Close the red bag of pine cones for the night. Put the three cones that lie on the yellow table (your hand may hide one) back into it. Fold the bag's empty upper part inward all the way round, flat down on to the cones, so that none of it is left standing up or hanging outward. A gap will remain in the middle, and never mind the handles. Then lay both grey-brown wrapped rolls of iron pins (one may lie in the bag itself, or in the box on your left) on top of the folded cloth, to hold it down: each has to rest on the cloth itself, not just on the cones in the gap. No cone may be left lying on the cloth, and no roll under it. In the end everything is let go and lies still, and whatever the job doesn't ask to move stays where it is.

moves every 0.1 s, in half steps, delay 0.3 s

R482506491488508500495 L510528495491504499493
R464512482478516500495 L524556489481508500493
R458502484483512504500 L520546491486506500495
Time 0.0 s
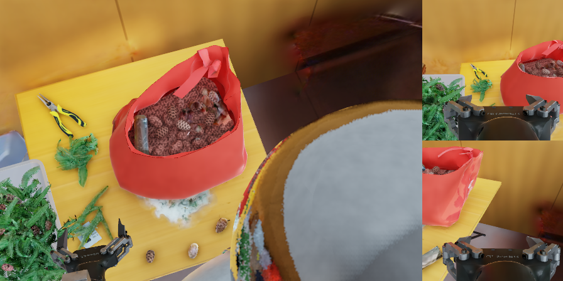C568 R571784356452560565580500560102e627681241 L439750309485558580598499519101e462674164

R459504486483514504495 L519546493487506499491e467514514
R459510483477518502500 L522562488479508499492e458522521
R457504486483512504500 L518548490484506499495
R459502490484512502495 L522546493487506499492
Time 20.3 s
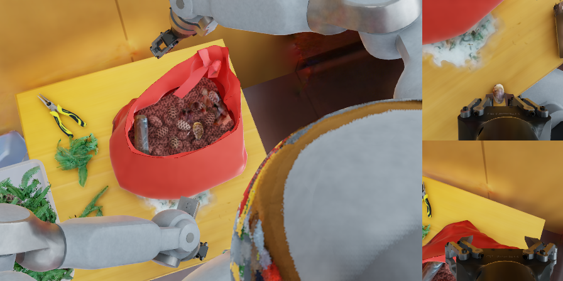C568 R476763416481595525579500561097e559649357 L488819305512599507595491471022e416680281

L499476497
L498456499
L503452502
Re490478505 L508472503
Re487474506 L506478499
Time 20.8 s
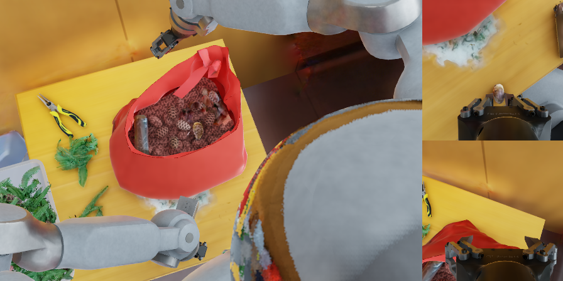C568 R476763416481595525579500561097e559648357 L487815305511599507595492471022e414678281

R500496504 L503476499
L502476504
L503480502
Re486476503 L500484500
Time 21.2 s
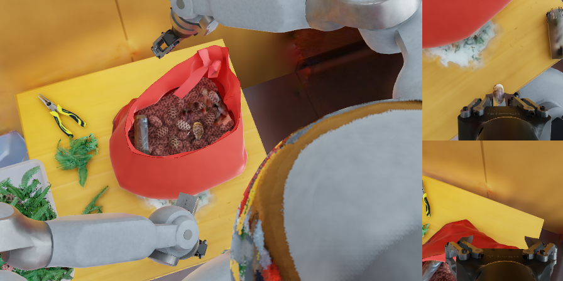C568 R476763416481595525579499561097e558646357 L487810305511599507595491471022e411676281

Re485474505 L502484501e495486511
R502498504 L501484503e497484512
L502484504
L504490500
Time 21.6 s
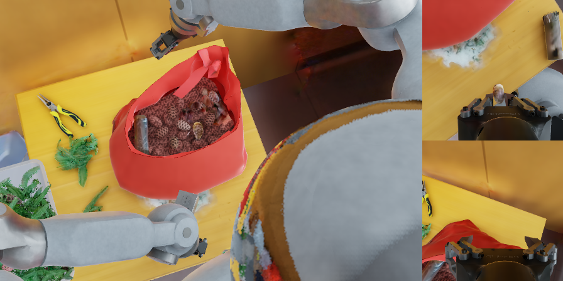C568 R476763416481595525579499561097e557645358 L487806304512599507595491471022e410674281

L500496500
Re492484502
Re492486502
hold
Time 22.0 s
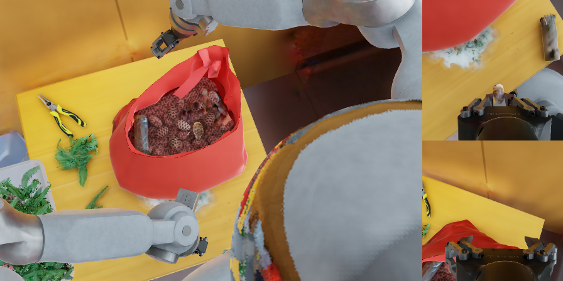C568 R476763416481595525579500561097e556643358 L488804305512599507595491471022e409672282

hold
hold
L499462528504490500490
L496424557509482501490
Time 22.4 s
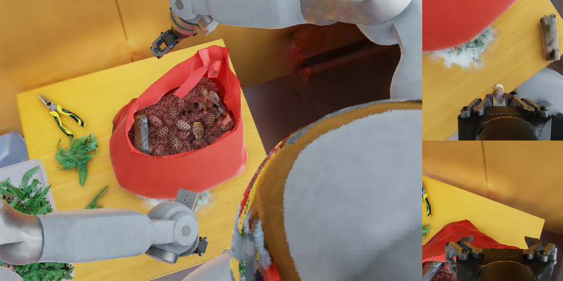C568 R476763416481595525579500561097e555642358 L488804305512599507595491471022e408671282

L504404574513480499490
L504404567513480499490
L504406564513480499490e480486487
L503406566512480500490e484492487
L503410566512480500490
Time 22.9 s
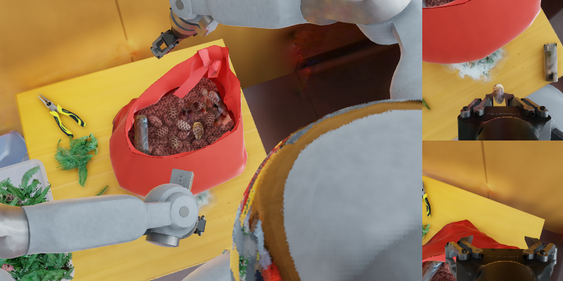C568 R476763416481595525579500561097e555642358 L486787318508598516599494485022e405667282

L504410572514480500490
L498424584513480499490
L500436593512482500490
L496468590509484501490e521510519
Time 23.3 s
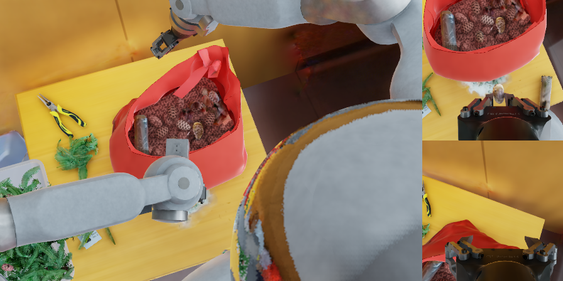C568 R476763416481595525579500561097e555642358 L485769332504597526600496500022e403664282

L498494580507488500490e523518515
L490510570504490500490
L497504546503494499490
L495524537
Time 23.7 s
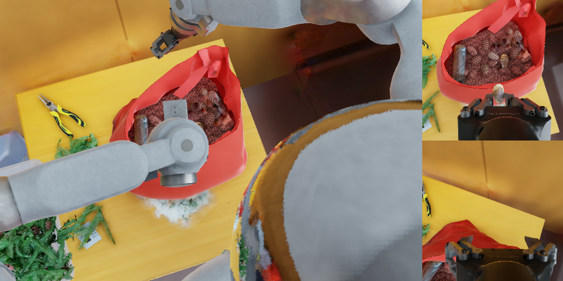C568 R476763416481595525579500561097e555642358 L484761349501595532599496511022e405663286

L500548540
L495562544501498503490
L494540524e522526502
L496544514e519530496
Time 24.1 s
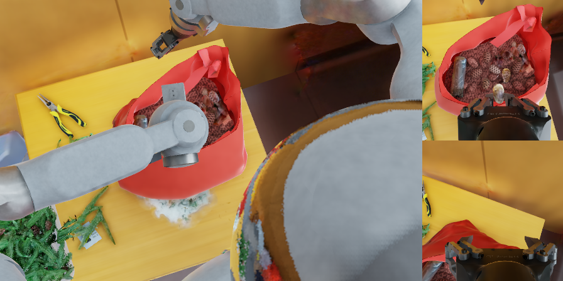C568 R476763416481595525579500561097e555642358 L484765359501594534599495513022e409665288

L501560517
L499560513
L496552509
L498550511
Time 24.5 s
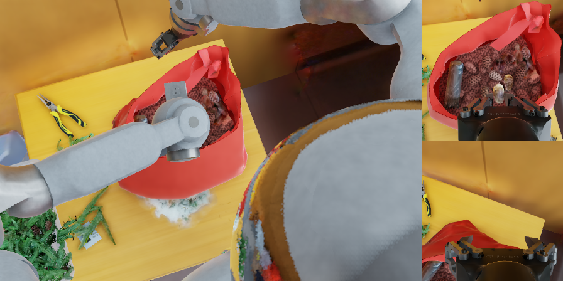C568 R476763416481595525579500561097e555642358 L484777365499594534599496513022e415670290

L500534504500498500514
L497514498500498500511e504512493
L501502498500500500508
hold
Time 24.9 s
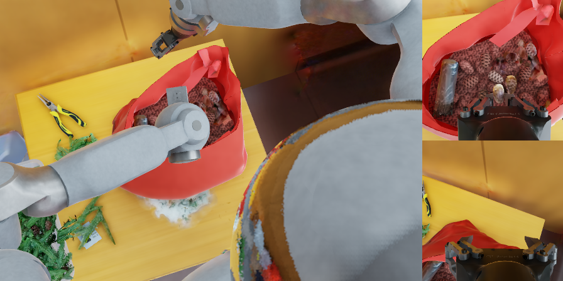C568 R476763416481595525579500561097e555642358 L483784366499594534599496514024e418673290

hold
hold
hold
hold
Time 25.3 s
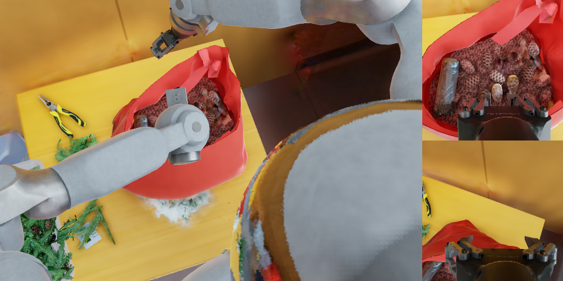C568 R476763416481595525579500561097e555642358 L483784366499594534599496514031e417673290

hold
L501472498
L499442497
L501424503
L502424501
L502426497e479488489
L501426498e479490489
L504458498
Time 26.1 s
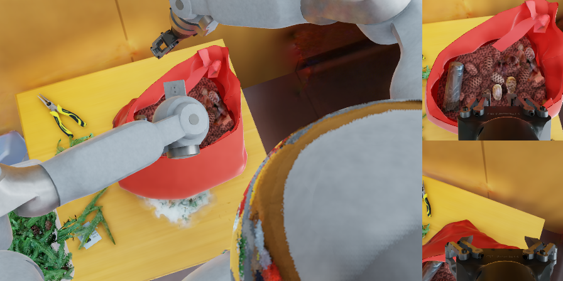C568 R476763416481595525579500561097e555642358 L482772365498594534599496515031e414670289

L502486501
L498500499
hold
hold
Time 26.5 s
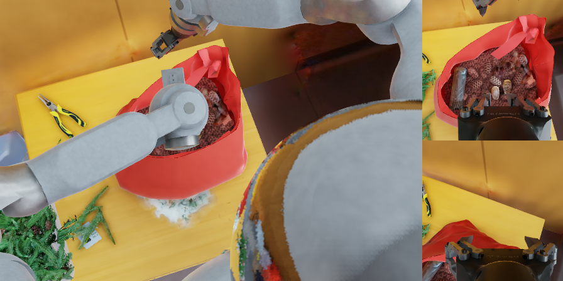C568 R476763416481595525579500561097e555643358 L483763365499594534599496514031e410668288

hold
R502530501 L486498500500516500505
R502558501 L470498502500532500505
R509576497 L456498505502536501509
R508574498 L463498502502538501507
R518550483501496498500 L464498500500538500509e466436504
R527528465501492498500 L465496503500536500506e471428512
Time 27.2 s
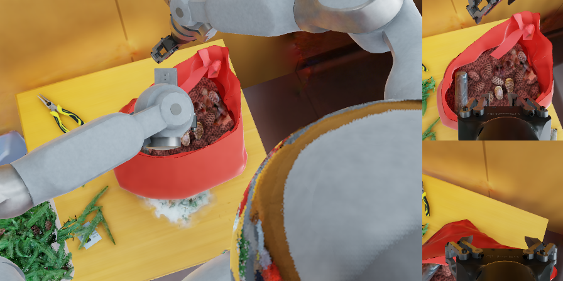C568 R476772415480595525579500561097e553647356 L478763365506594534600496495038e406663286

R532514454498492499495 L455496507502536504509
R530508450498490499495 L458500502501536503506
R525508454496492502494 L458500502499536502509e486440510
R523510458495496504500 L458498506502536501506e491432518
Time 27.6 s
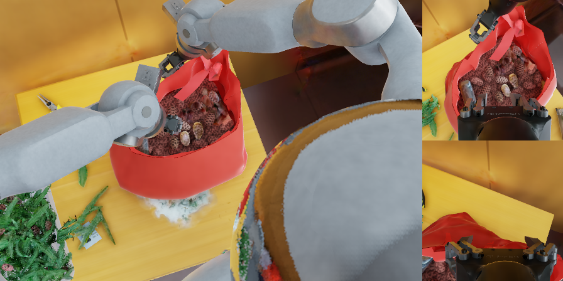C568 R479779410480595524577500564096e555650356 L472762365516593532594496466048e400651286

R522518466493498507500 L454498508503536502509
R518524471491498511500 L457500503501536503506
R519528481488500511500 L456498505501536503509e507446522
R516530486488500511500 L460498507502536501506e511446526
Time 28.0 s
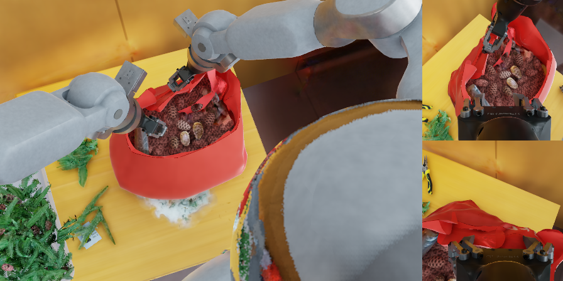C568 R483781401474594519574507567090e563650357 L464762365525593526578496438059e398639289

R513522492492500505500 L457498508502536501509
R512516493 L455500507501536503506
R510482492503500492500 L461498508501532503509
R510450492508500488500 L470498509502526501506
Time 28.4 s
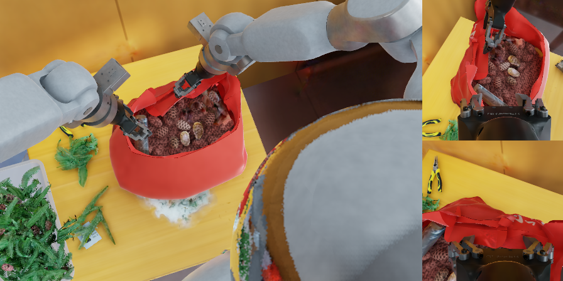C568 R484784400467593514573516567091e566650357 L458762365531593519561496421067e399632292

R499428494508500491500 L472498506502524501500
R495426497508500491500 L472498506502524501506
R498426496508498491500 L474498507502524501506
R496426495508498491500 L472498506502524501500
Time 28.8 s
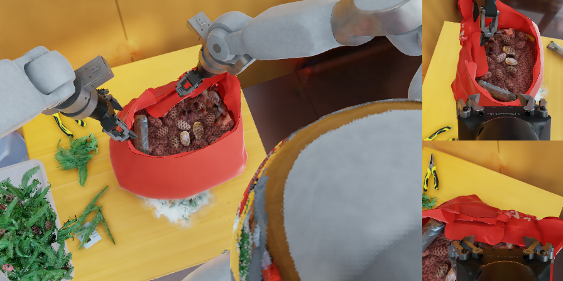C568 R486776399474595519574508566090e568645358 L452762365534593513542497409075e401629294

R498458499505500496500 L470498507502530501507
R495486497 L464496508502534501506
R504502500e489484502 L459496509502536501509
Re484480502 L457500508501536503506
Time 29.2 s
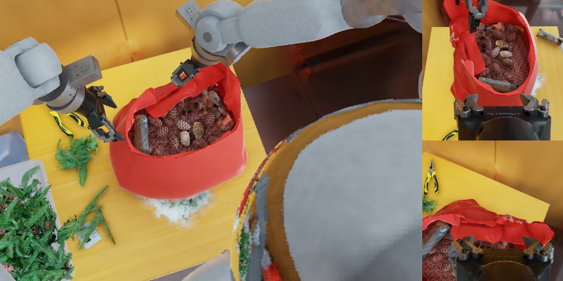C568 R485764399479595524574500567090e569637360 L447761365536593506522498403082e403628297

R502498504 L462502507501532503508
L470500507502528501506e510520507
L472500506502522501500e505518503
L487500506502510501500
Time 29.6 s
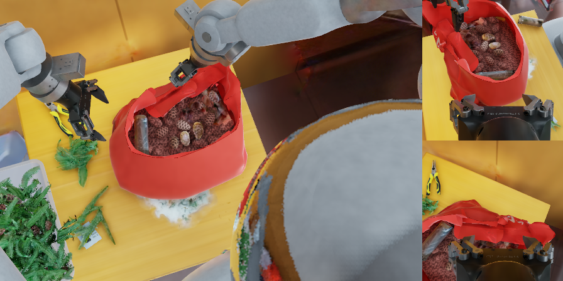C568 R485764399478595524574500567090e568635360 L440761365536593497495498400092e406629300

L490500505502510501506
Re487484501 L492500502500514500505
Re484484502 L484500502500514500500
L483500501500516500500
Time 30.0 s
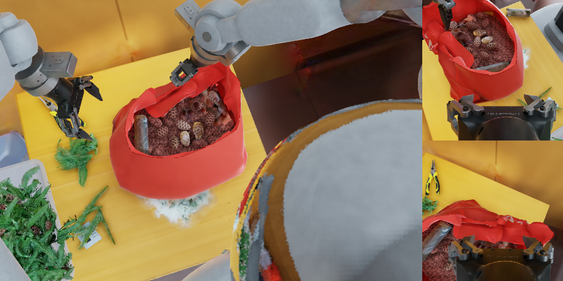C568 R486764399479595524574500567090e568634360 L437761366535593493483499401097e408632301

L483500501502516501500
L491502503502508501500
hold
hold
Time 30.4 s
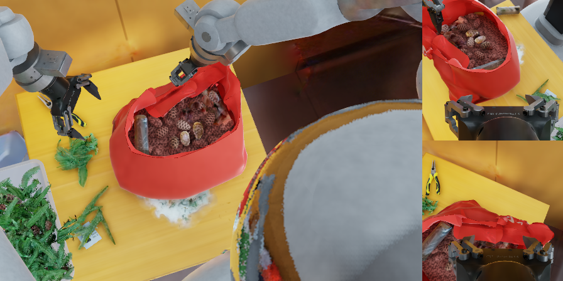C568 R485764399479595524574500567090e567633360 L434760366534593490472500404100e409633302

hold
hold
hold
hold
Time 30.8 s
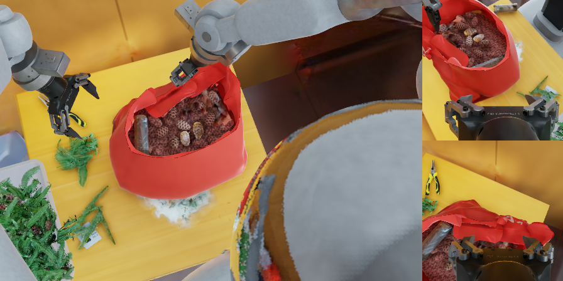C568 R485764399479595524574500567090e567632360 L433761366534593490471500404100e410633302

hold
R520500494500482500500
R541500491501466503500
R562502493500464500500
R559500490500466500500
R553498489502464501500
R555500488502464501500
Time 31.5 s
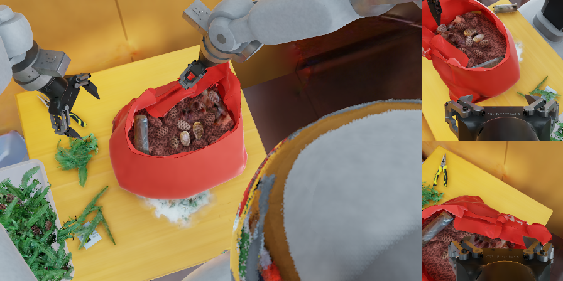C568 R491764397473594519560501580090e572629360 L433761366534593490471500404100e410633302

R556500487501464503500
R554500490501464503500
R556500491500464500500
R553500492502464501500
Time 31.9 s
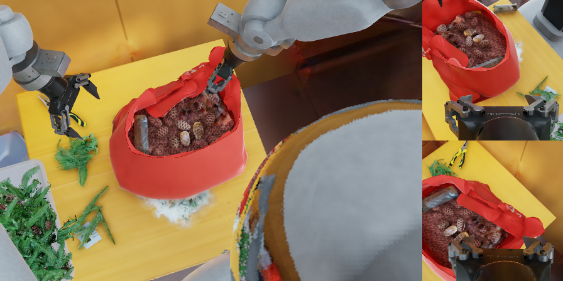C568 R501763394466593512535501594090e578624360 L433761366534593490471500404100e410633303

R555500495502464501505
R558502492502464501505
R550506497502466501505
R545514496502468501500
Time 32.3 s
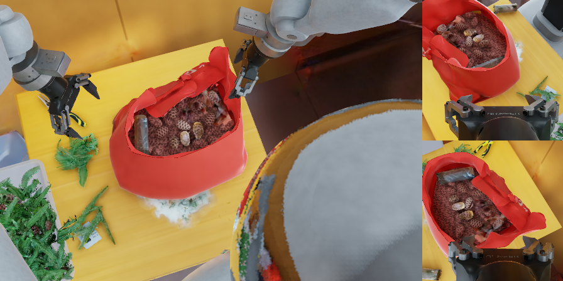C568 R511763391463593502507501600091e582621359 L433761366534593490471500404100e410633303

R529540500502482501500
R520566499
R510550495e503546499
R499546497e498546499
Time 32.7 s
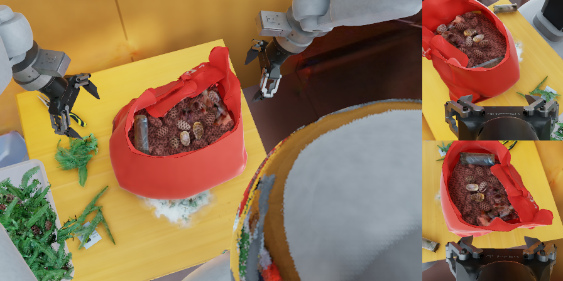C568 R519768391461592495486500599096e583623359 L433761366534593490471500404100e410633303

R483554501500500500500
R465544492500494500500
R447518490500492500500
R439504494502494501500
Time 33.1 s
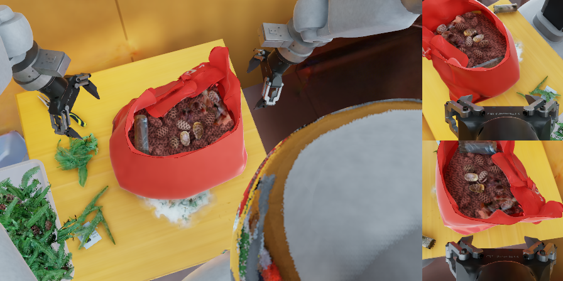C568 R519777390462592494485500599096e581630359 L433761366534593490471500404100e410633303

R442506491500496500500e474520500
R449512491502498501495e482524498
R452514493503498502495
R469520492504500500500
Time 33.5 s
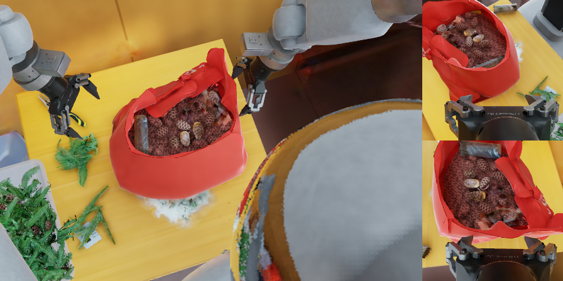C568 R509780389463593493481500598096e574636360 L433761366534593490471500404100e410633303

R477524495506500502500
R489516495
R496506495
R498460496498500499500
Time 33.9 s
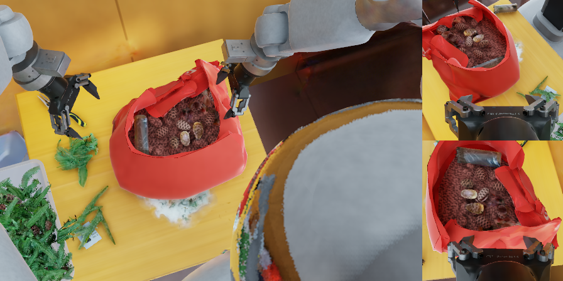C568 R501783388462592496481496598092e571639359 L433761366534593490471500404100e410633303

R498414496494500498500
R485404497493506500500
R478420490493510500500e535458501
R476456478490520501494e534490498
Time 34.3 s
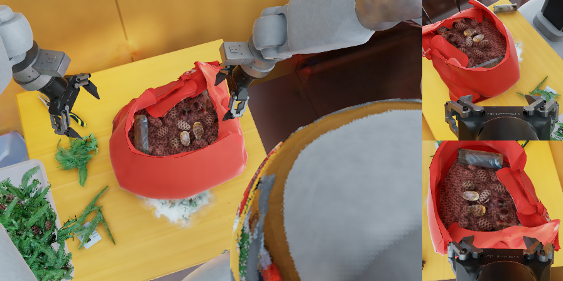C568 R501776387463593494480498598092e573636360 L433761366534593490471500404100e410633303

R474478485489532502494
R475496479489534502492
R474500478489532502495
R473504475487532501493
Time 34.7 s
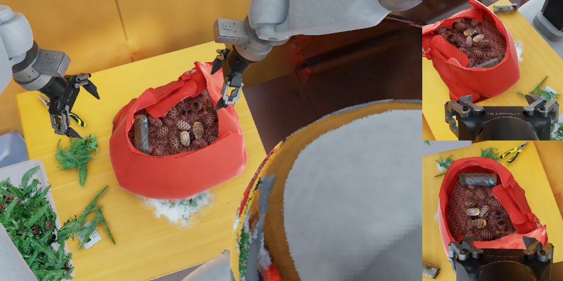C568 R497765386462592494496505600087e578629360 L433761366534593490471500404100e410633303

R471504479488534500495
R470506476488534500493
R470506476489534502495
R470506476489534502493
